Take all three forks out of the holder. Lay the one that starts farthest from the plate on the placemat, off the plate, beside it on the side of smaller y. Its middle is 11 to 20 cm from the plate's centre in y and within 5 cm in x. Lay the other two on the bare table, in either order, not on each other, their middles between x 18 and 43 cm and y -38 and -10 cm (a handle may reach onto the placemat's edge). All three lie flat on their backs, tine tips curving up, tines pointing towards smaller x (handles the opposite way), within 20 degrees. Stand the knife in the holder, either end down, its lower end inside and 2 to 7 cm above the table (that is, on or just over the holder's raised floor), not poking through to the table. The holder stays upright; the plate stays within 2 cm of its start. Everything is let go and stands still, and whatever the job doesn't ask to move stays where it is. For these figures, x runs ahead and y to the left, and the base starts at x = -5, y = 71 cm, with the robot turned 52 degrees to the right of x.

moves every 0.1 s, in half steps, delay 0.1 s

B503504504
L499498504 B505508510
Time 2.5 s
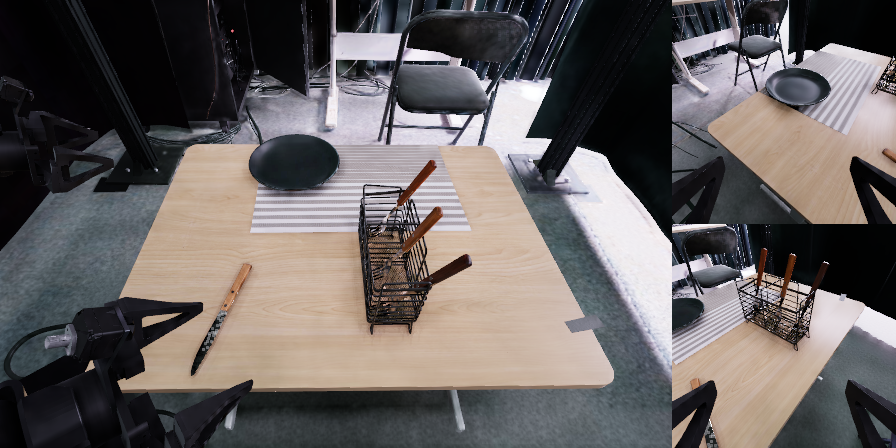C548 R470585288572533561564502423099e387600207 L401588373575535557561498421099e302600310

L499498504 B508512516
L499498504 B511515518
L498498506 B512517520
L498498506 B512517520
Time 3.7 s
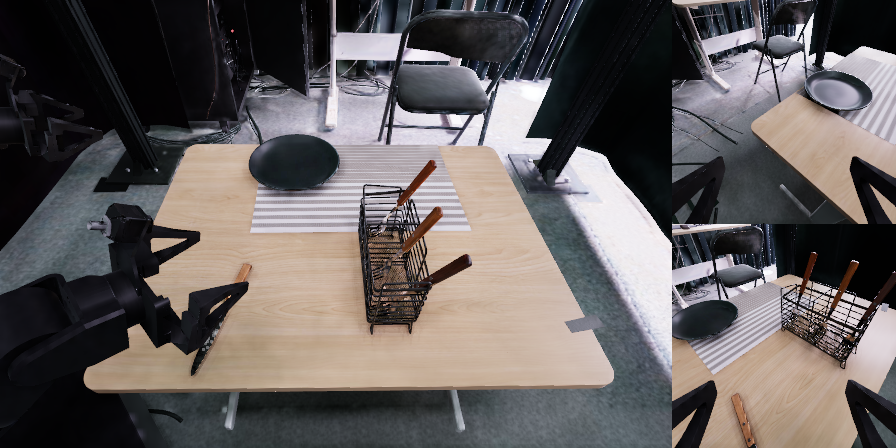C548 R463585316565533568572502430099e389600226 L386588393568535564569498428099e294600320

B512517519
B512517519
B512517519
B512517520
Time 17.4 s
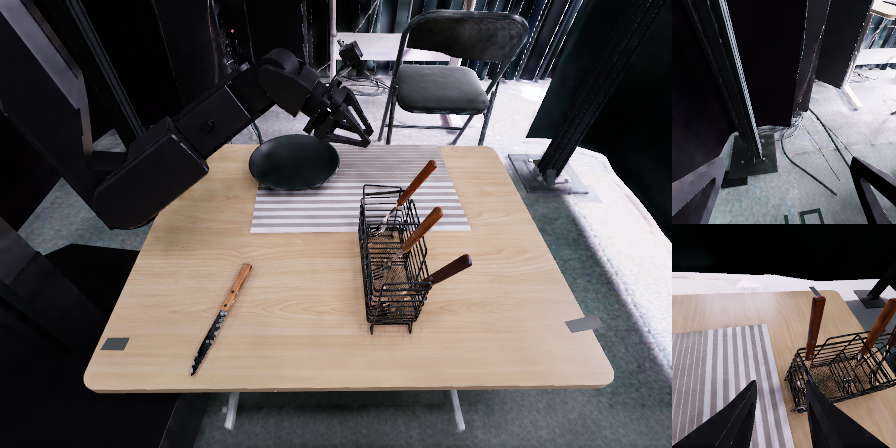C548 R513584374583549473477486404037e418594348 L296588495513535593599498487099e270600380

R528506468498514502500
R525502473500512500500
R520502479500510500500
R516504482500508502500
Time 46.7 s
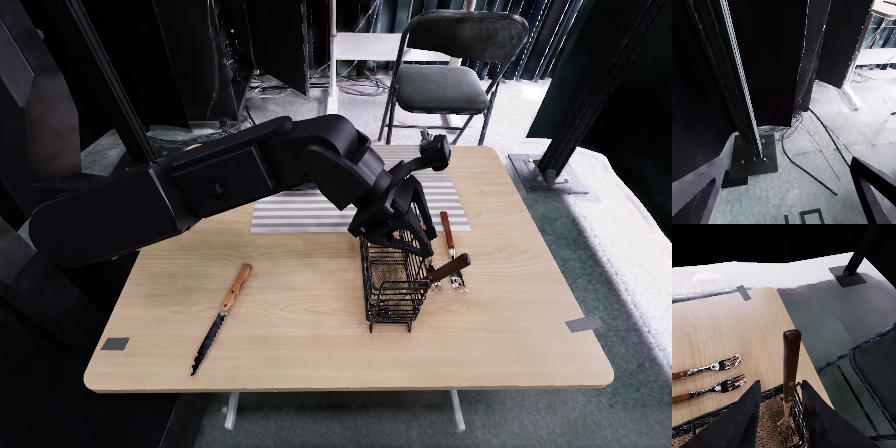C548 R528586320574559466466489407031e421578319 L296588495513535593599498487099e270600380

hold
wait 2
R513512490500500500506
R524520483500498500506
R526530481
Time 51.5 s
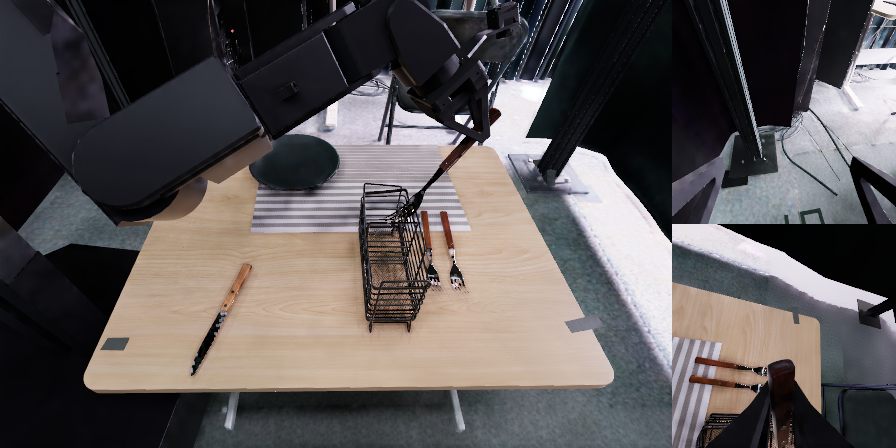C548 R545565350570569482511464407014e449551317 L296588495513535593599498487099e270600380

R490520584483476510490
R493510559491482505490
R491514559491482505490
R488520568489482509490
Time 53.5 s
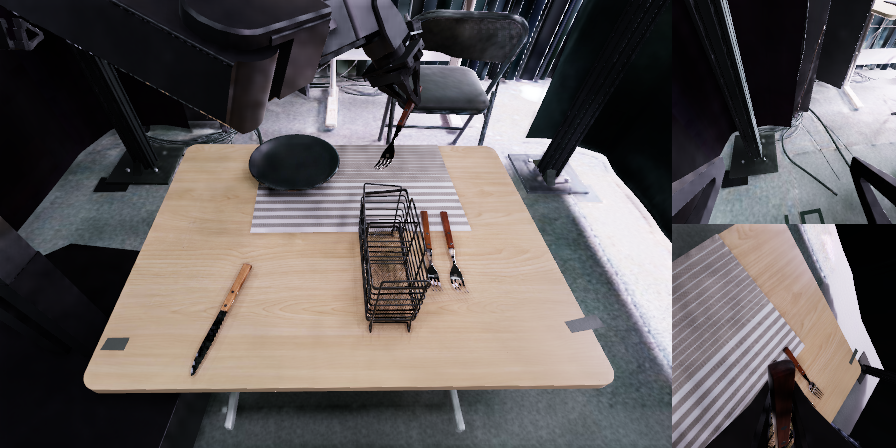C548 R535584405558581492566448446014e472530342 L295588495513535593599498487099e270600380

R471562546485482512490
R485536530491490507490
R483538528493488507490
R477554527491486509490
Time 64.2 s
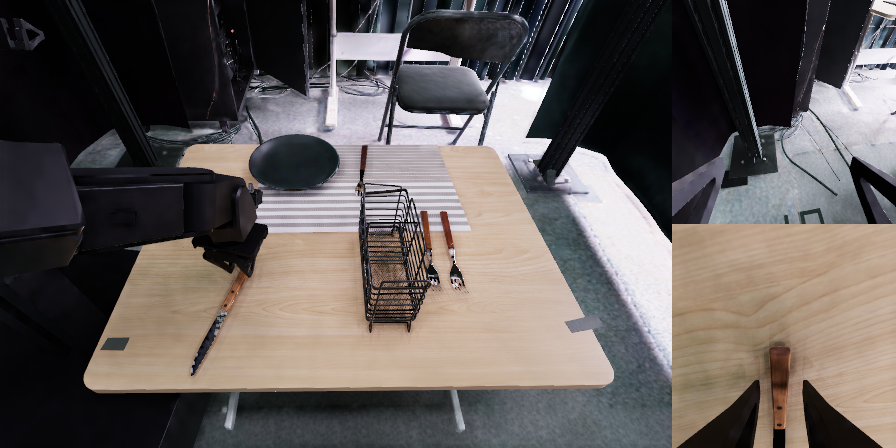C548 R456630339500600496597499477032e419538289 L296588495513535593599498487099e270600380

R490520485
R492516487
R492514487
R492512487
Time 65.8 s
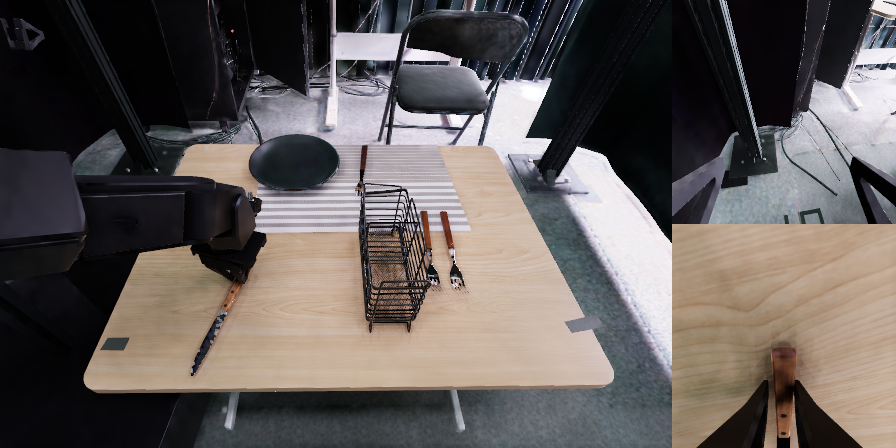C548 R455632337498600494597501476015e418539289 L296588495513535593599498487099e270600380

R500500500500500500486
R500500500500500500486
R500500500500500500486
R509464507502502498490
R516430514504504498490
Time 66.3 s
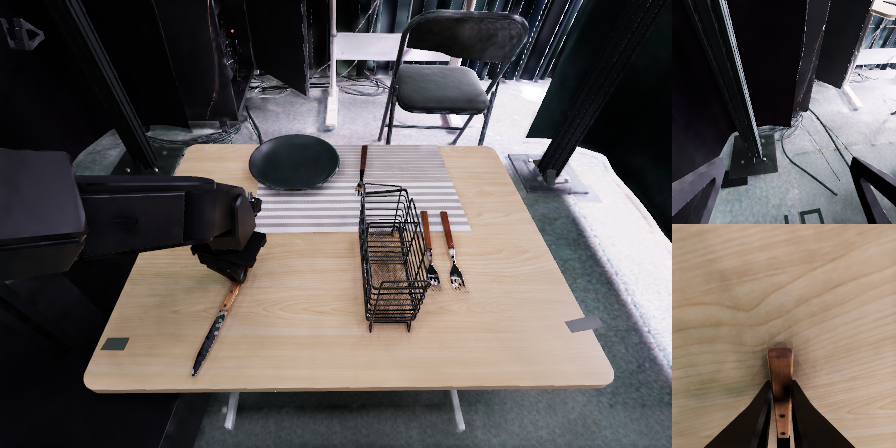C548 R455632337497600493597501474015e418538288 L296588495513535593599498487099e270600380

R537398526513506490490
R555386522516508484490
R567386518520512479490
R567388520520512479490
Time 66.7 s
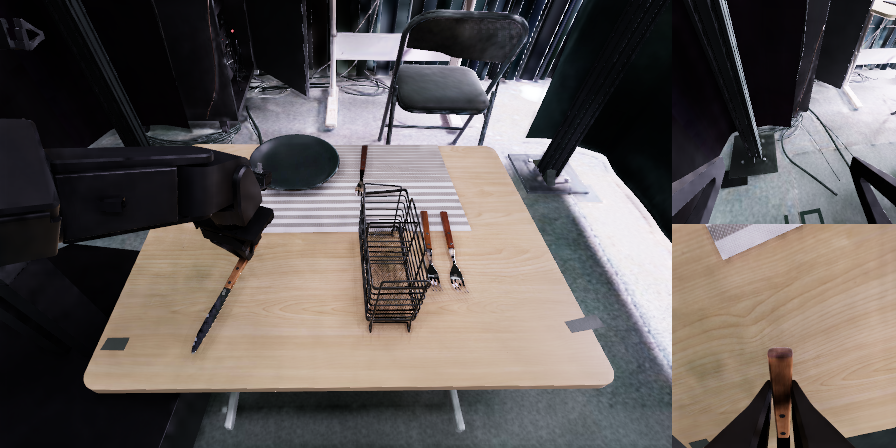C548 R463614341503600505594499465015e416532286 L296588495513535593599498487099e270600380

R569388518522514479490e476482487
R566388516522514479490e473494489
R566388514526518479490
R563390519528516479490
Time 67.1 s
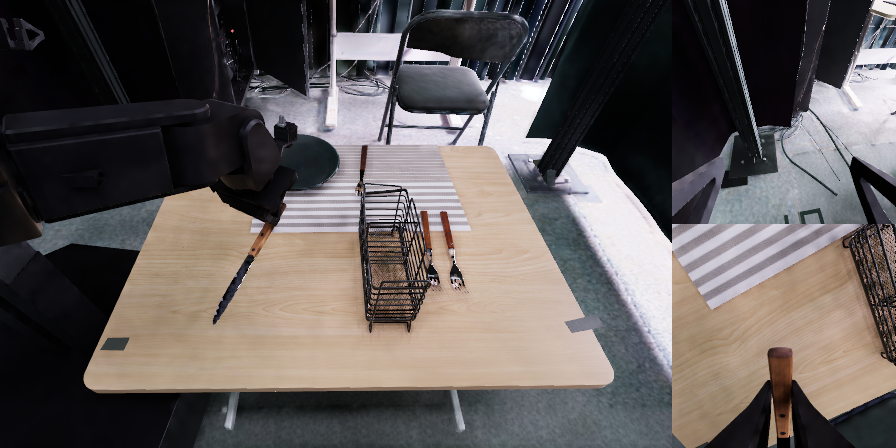C548 R475597343514597517589495454015e413529284 L296588495513535593599498487099e270600380

R564388514527516477490
R564388510525518477490e488516499
R569398506524520479490e497526504
R578406515529520476490
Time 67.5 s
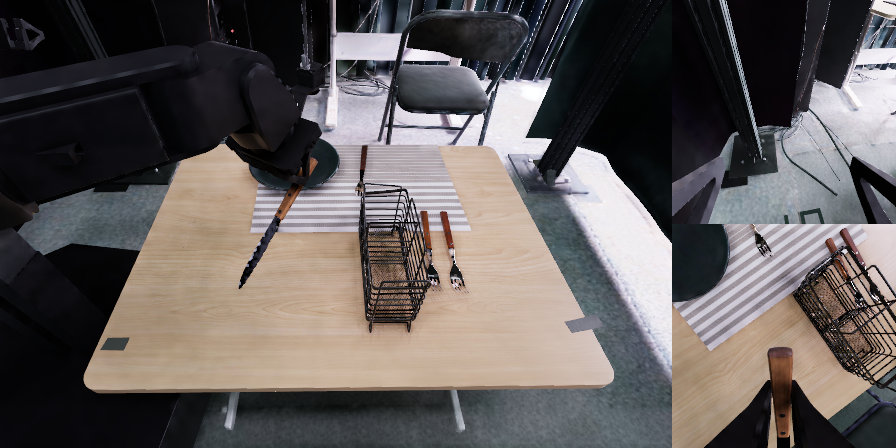C548 R487577345530590531581493442015e411529284 L296588495513535593599498487099e270600380

R585422518530520478490
R593426517530520478490
R587442522528516481490
R581454518524516483490
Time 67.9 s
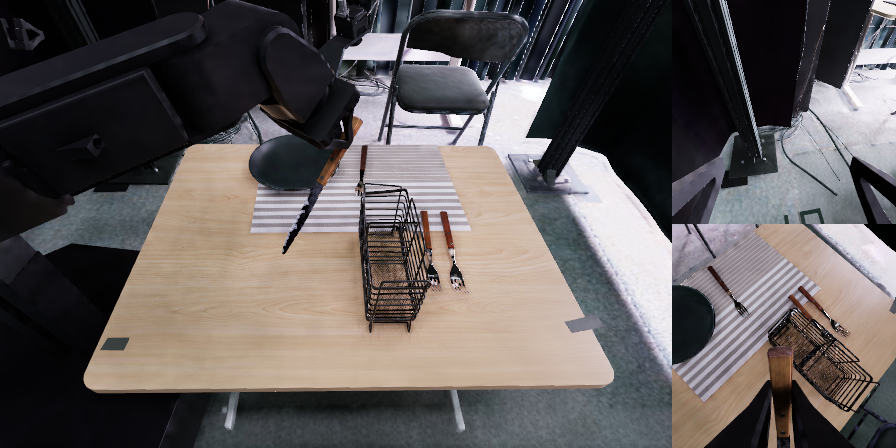C548 R504563348549576543569495428015e415536287 L296588495513535593599498487099e270600380

R568464514519514488490
R570464516518514486490
R574462515522516483490
R564466514520512485490
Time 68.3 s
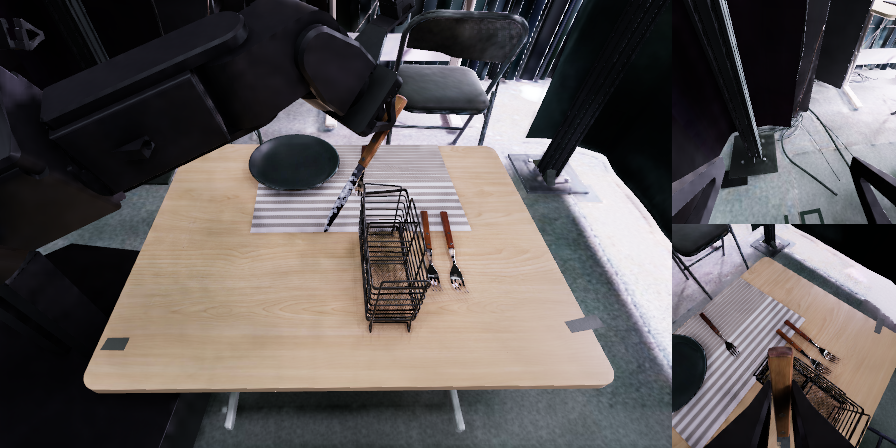C548 R517558350560565546561501421015e421541291 L296588495513535593599498487099e270600380

R566476510520514483490
R575482505524520481490
R563514501530520482490
R546544494528518483490
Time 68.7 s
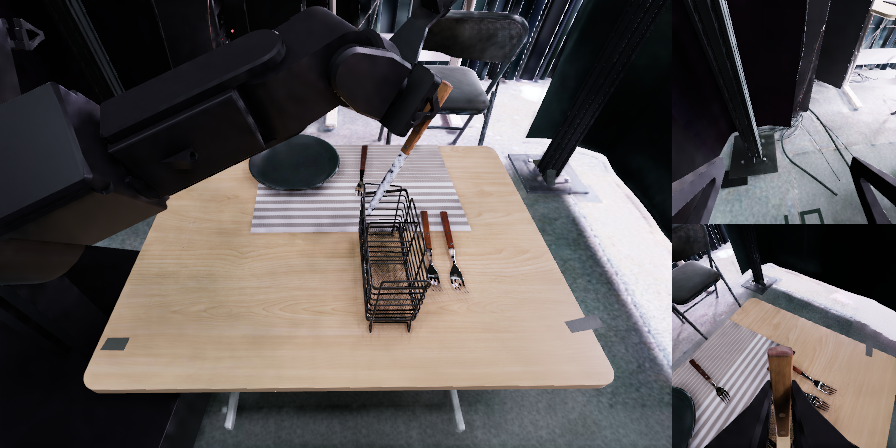C548 R530555351574547548551506414015e425548296 L296588495513535593599498487099e270600380

R521544493515512494490
R500556482510508499490
R494554481507506493490
R489574479510508497490
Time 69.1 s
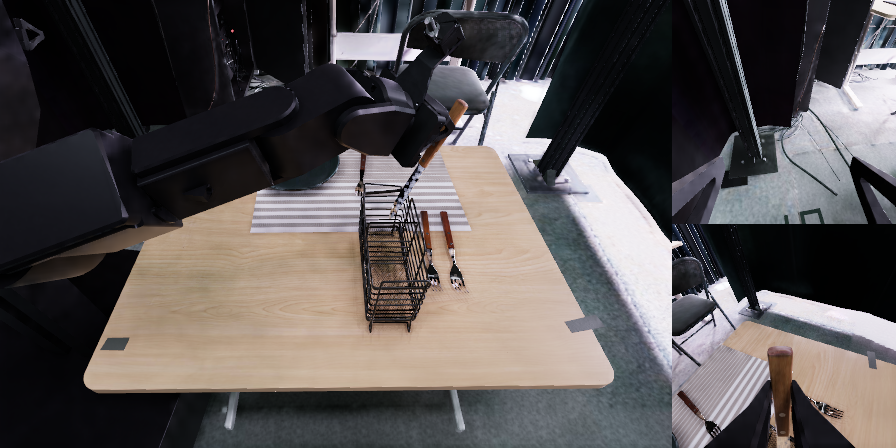C548 R533564349580537547546511412015e422557300 L296588495513535593599498487099e270600380

R489578479510508499490
R490560485508506499490
R493548489506504499490
R493538493
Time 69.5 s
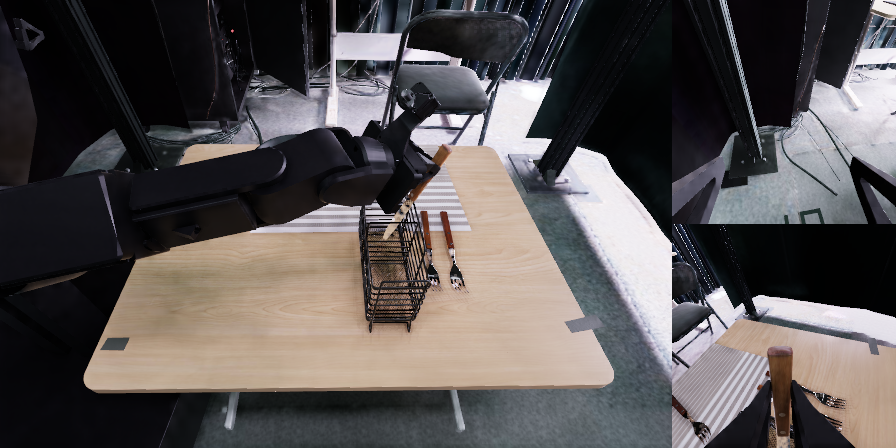C548 R531577346583534545542516411015e417564302 L296588495513535593599498487099e270600380

R495532495502502500490
R498528496e493516509
R498524500
R500518498
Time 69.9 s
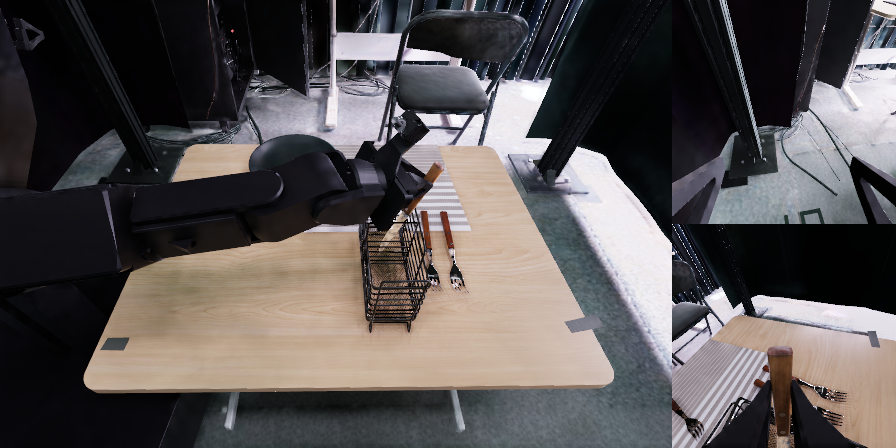C548 R530582345583533545541516410015e415566303 L296588495513535593599498487099e270600380

R498514498
R498516498
R498518500
R500516500
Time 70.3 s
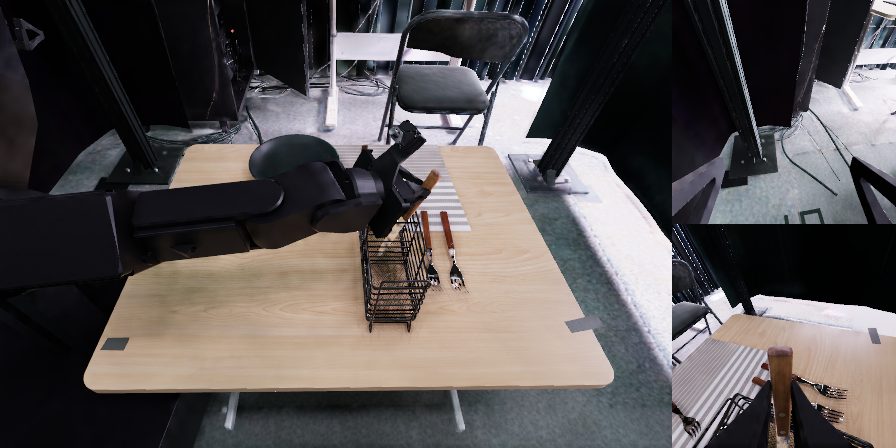C548 R530584344583533544541516410015e415567304 L296588495513535593599498487099e270600380

R500508500
hold
hold
hold
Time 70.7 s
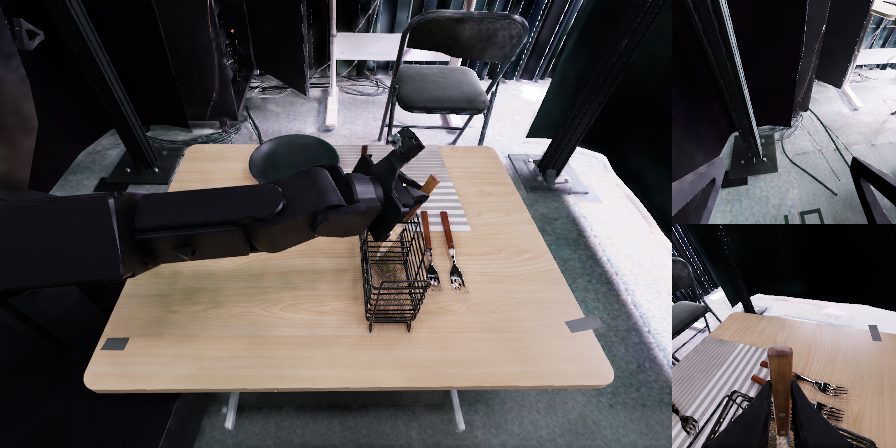C548 R530586344583533544541516410015e415568304 L296588495513535593599498487099e270600380

R500500502502500498531
R500500502502500498531
R500502500500500500526
R500502498500500500507
hold
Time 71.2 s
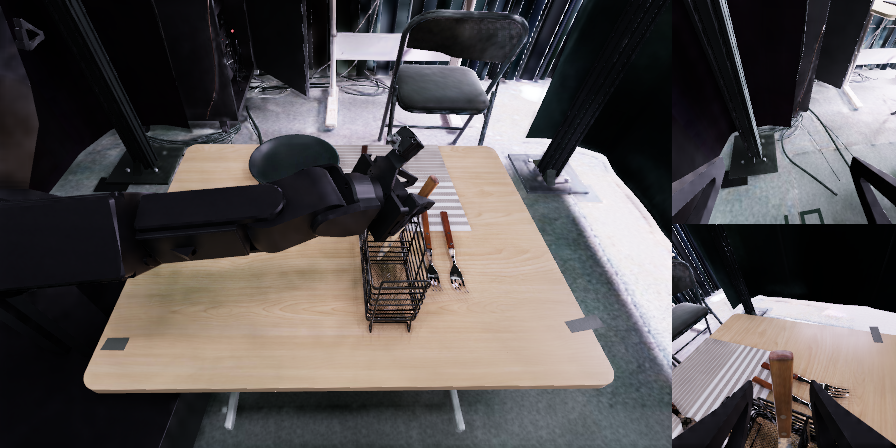C548 R530586345583532545542517411043e413568304 L296588495513535593599498487099e270600380

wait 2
R474480485
R450460472
R431438466
R437418461497500492500
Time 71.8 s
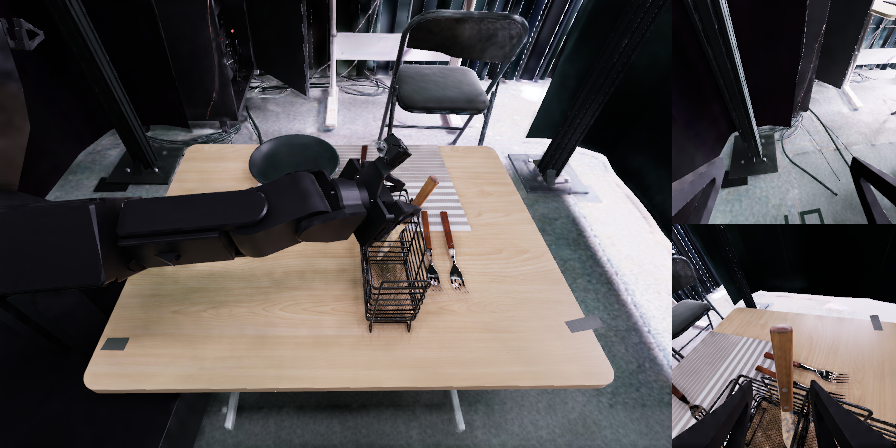C548 R522585340583535544540519410043e408568302 L296588495513535593599498487099e270600380

R463434480497498492500
R486458498497496492500
R498476504
R500478504
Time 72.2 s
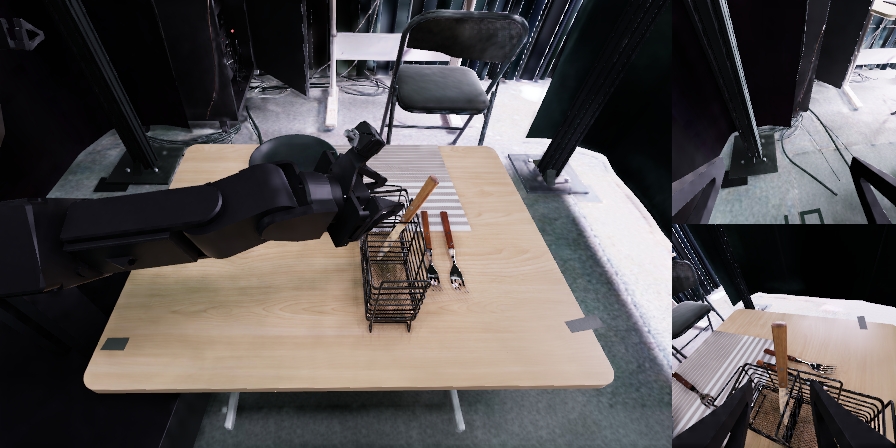C548 R517580337583534544540518410043e401566299 L296588495513535593599498487099e270600380

R500478504
R500478504
R500480502
R502486500
R500494500
hold
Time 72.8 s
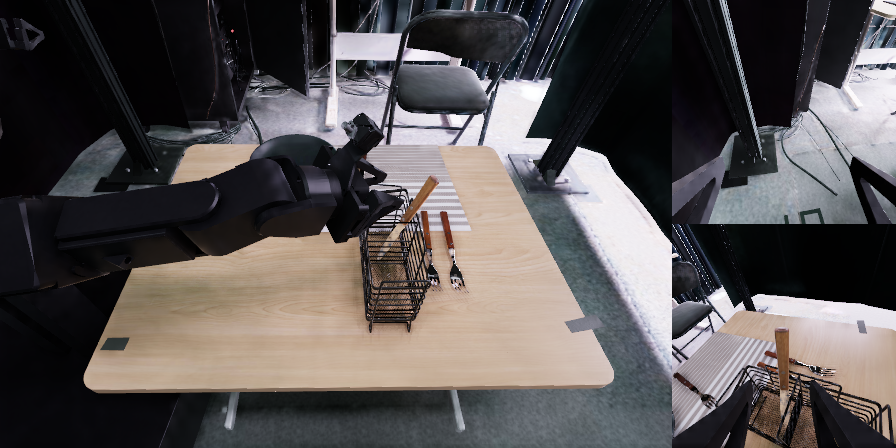C548 R517578337583533544541517410043e401566299 L296588495513535593599498487099e270600380

hold
hold
hold
hold
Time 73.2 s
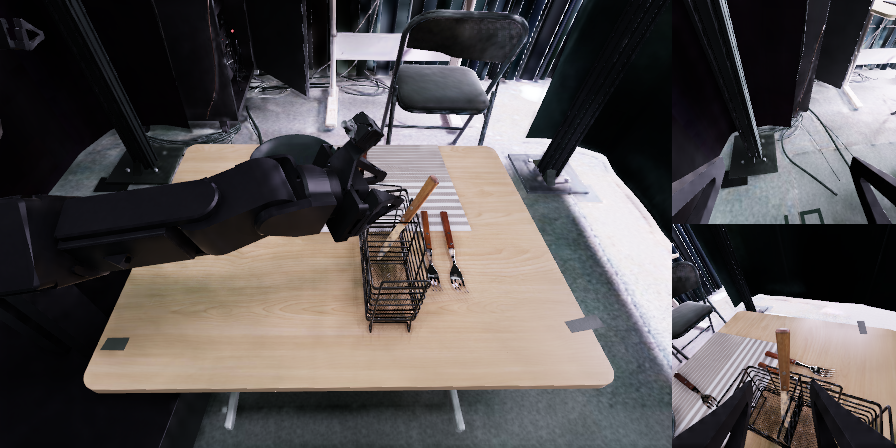C548 R517577337583533544541517410043e401566298 L296588495513535593599498487099e270600380

hold
hold
hold
hold
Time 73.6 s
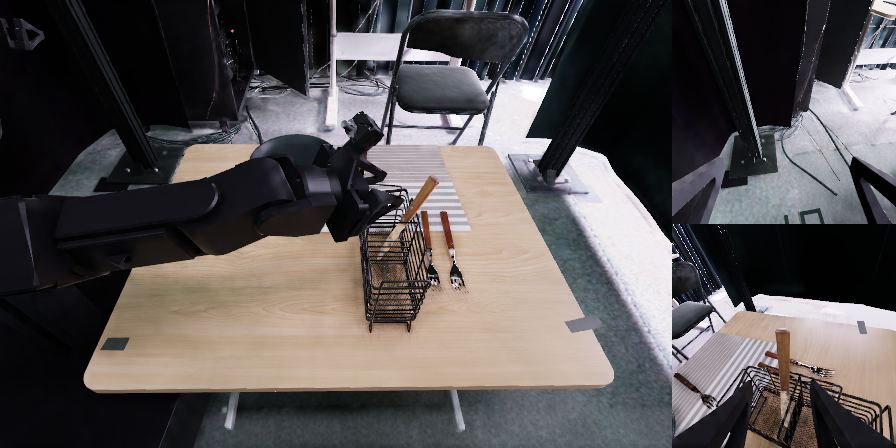C548 R517577337583533544541517410043e401566298 L296588495513535593599498487099e270600380

hold
hold
hold
hold
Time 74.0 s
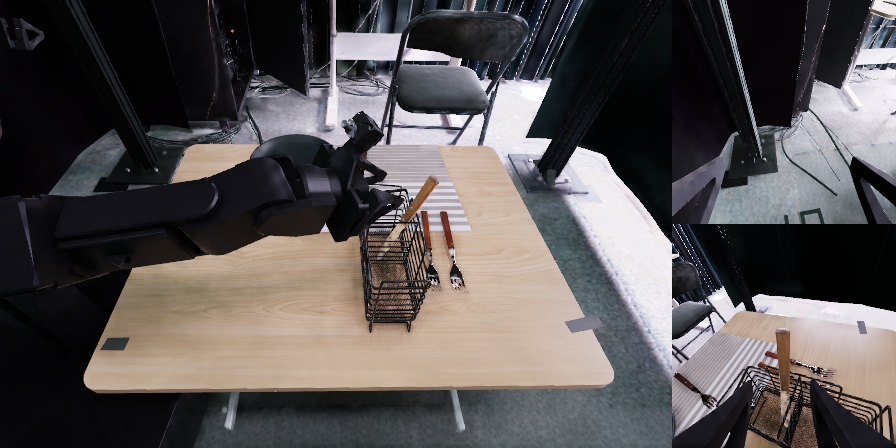C548 R517577337583533544541517410043e401566298 L296588495513535593599498487099e270600380

done
